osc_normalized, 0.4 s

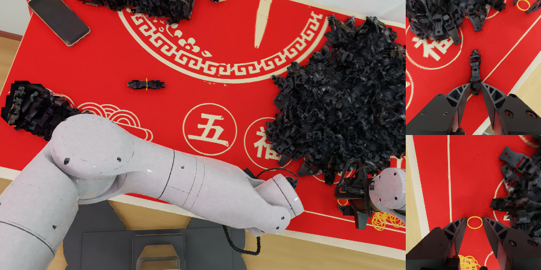R 180 -482 13, 1 0 -100, 99 -16 1, 31. L 191 -251 20, 12 -23 -97, -88 -48 0, 30. Camera 139 -4 851, 25 -13 -96, -3 -99 12

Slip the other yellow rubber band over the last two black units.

[-0.002, 0.001, 0.027, 0.000, 0.004, 0.001, 0.55, -0.003, -0.004, -0.015, 0.000, -0.001, 0.000, 0.26]
